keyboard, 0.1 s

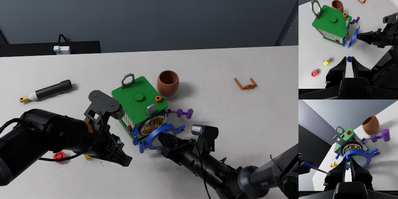R 43 620 324, -65 27 71, 64 71 31, 12. L -79 550 270, 38 86 33, 79 -12 -60, 14. Camera 719, 0 81 59, 100 0 0

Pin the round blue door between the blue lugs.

R> x12 L> x14
